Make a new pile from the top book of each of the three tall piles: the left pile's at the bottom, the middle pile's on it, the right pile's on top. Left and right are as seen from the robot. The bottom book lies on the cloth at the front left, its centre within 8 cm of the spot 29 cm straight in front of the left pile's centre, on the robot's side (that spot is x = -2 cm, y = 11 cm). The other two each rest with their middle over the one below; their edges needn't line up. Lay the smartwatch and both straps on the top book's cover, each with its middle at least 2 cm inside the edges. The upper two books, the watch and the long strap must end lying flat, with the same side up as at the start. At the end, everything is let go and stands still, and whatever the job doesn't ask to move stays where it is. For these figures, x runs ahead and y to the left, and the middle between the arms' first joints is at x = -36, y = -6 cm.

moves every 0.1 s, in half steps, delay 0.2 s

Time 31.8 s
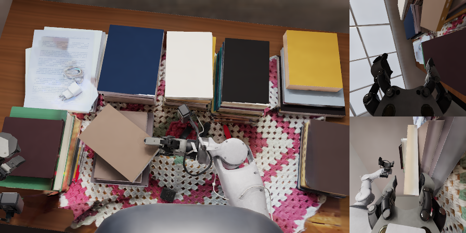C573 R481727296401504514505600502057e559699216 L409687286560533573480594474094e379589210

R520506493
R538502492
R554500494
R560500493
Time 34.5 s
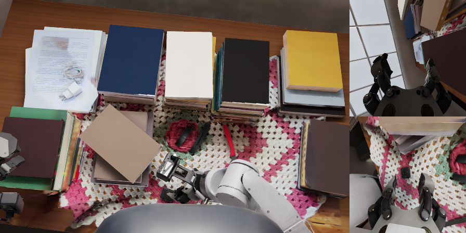C573 R503735266443582508543521588058e594693209 L409687286560533573480594474094e379589210

R501502470519484481500
R501502484510492490500
R498500494e506494510
Re506494510
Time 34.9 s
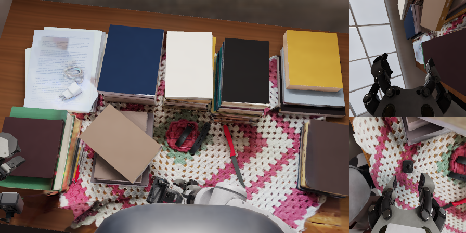C573 R504736261456588517534498594058e596692209 L409687286560533573480594474094e379589210

hold
hold
hold
R492518502
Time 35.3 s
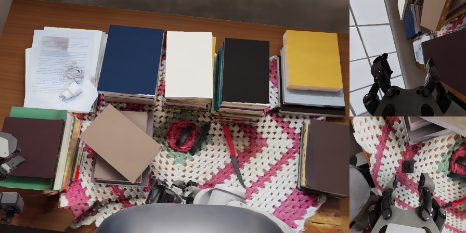C573 R504736260457589518533497594058e596691210 L409687286560533573480594474094e379589210

R484538507
R480546505
R478544503
R480536501
R484530501
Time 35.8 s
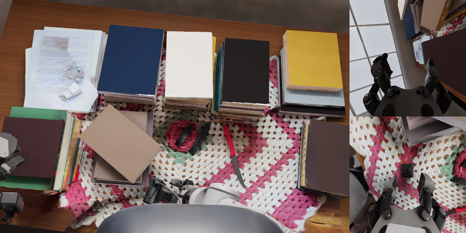C573 R501742262457588518533497594058e594692211 L409687286560533573480594474094e379589210

R490516500498500500464
R496506498498500500464
R498500498500500500476e504496508
R498500500500500500488e504496508
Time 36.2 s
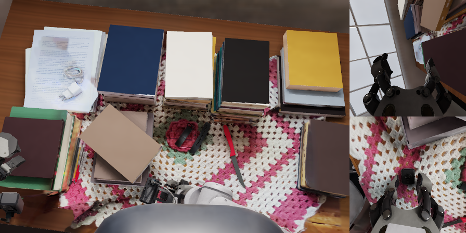C573 R499747262457589518533497594040e592693211 L409687286560533573480594474094e379589210

R500500500500498500488
R500500500500500500488
R506478500
R510456498
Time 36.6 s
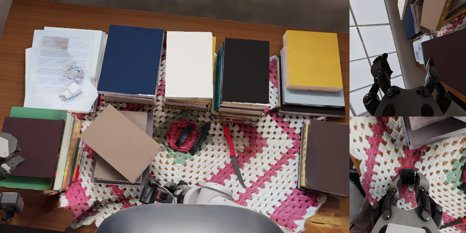C573 R498747262457589517533498594034e592693212 L409687286560533573480594474094e379589210

R508446500
R506452500
R504472502
R502488502e508494510
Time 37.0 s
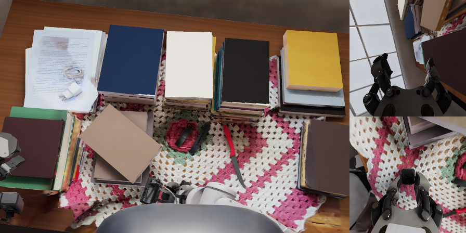C573 R500740261457589517533498594034e593692212 L409687286560533573480594474094e379589210

R500498500
hold
hold
hold
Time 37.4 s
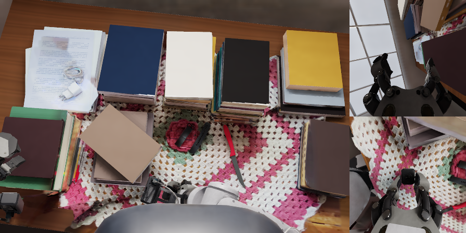C573 R501737261457589517533498594034e594692214 L409687286560533573480594474094e379589210

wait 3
R489476515500502502490
R475452531500506502490
R456422556504516504490
R445408567504522506490e443496577
R430420581502522506490e430486593
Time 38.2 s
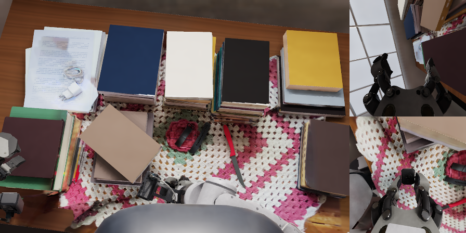C573 R498732265458589519537498593034e590692218 L409687286560533573480594474094e379589210

R424438592502522502490
R414464596502518498490
R406484594500514498490e404462584
R410500590498512498490e413452578
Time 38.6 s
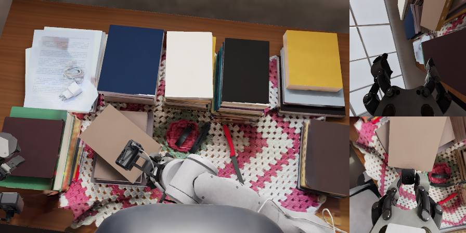C573 R485718281460588527552498585034e576690234 L409687286560533573480594474094e379589210

R418504590500508496490
R431510573500506498490
R439508559500504500490
R456510544500504500490e455464526
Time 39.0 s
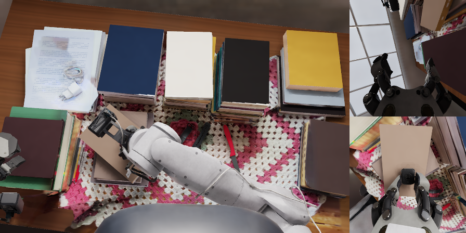C573 R470718297464589529559498581034e560683246 L409687286560533573480594474094e379589210

R465508534500504500490e467466524
R485516521
R492520506
R498514498498500498528
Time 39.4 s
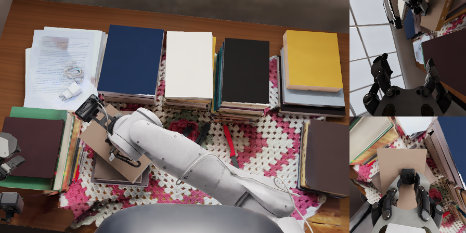C573 R460721307464588531561497579034e550677251 L409687286560533573480594474094e379589210

R498506498498500500528
R498502498500500500521
R500502498500500500505
hold
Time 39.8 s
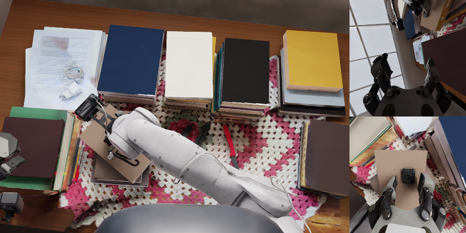C573 R460723308465588531562497579059e548676251 L409687286560533573480594474094e379589210

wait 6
R518492495500484496495
R536484488500470492495
R568480495501454488491
R588480496501440486494
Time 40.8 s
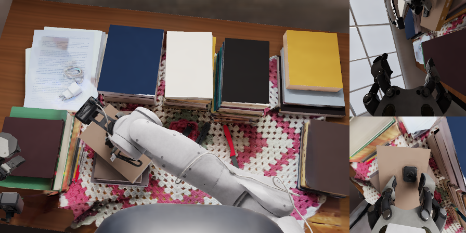C573 R461722306464589527555497584059e551676252 L409687286560533573480594474094e379589210

R605486511503436484491e584454538
R607492519503434484494e578442539
R611508529505434484491
R610520533503436484493
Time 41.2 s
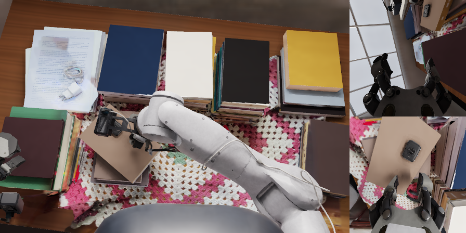C573 R477719305464593510511494599048e564670257 L409687286560533573480594474094e379589210

R605536523501436484494e537448522
R601544519501436486500e531318561
R595546514501442484500
R613546517505438480500e454288550
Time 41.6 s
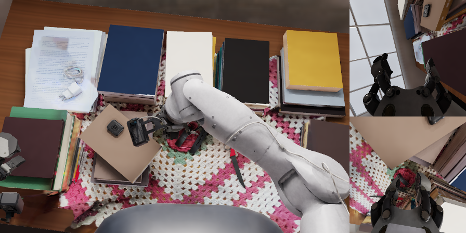C573 R494724308470595495463493593040e572659262 L409687286560533573480594474094e379589210

R627544526505442476500e447334530
R631536528503446476500e451382516
R609520527503464480500e464422508
R573504521501480486500e480454503
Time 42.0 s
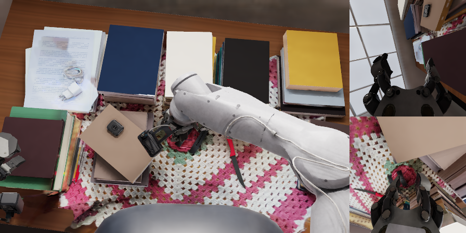C573 R501731308475596489438493578039e570638269 L409687286560533573480594474094e379589210

R529496515502496492500
R498496504
hold
hold
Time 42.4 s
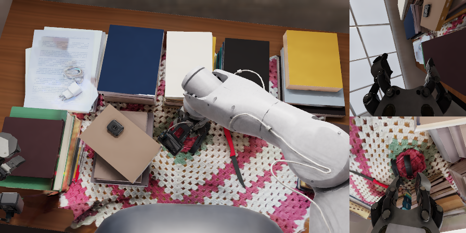C573 R512733310484598487429498570039e566629270 L409687286560533573480594474094e379589210

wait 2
R498522496500498500500
R496542492
R493552488500498500500
R494548490e470514499
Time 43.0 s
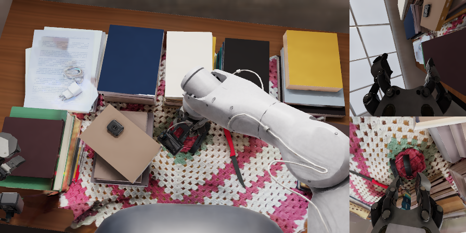C573 R511735311485598487429498570039e565630270 L409687286560533573480594474094e379589210

R494540490e466506500
R500532494
R498516500500498500471
R498508498500498502471
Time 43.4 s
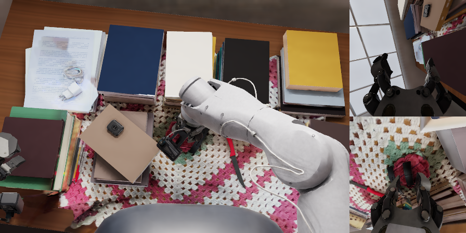C573 R510744309485598487428498569039e560634270 L409687286560533573480594474094e379589210

R498502500500500500482
R500502498500500500491
R500500500500500500491
R500500500500500500491
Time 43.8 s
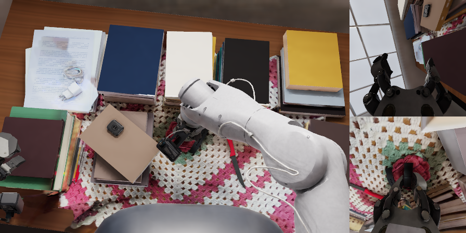C573 R510745309484598487428497569020e559635270 L409687286560533573480594474094e379589210

R502478504
R506456506
R509446512e498444500
R509450512e492444498
R506470510
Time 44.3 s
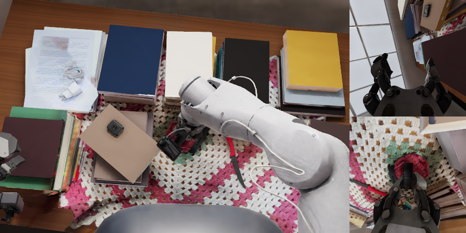C573 R510740309484598486428498569020e560631270 L409687286560533573480594474094e379589210

R500488504
hold
hold
hold
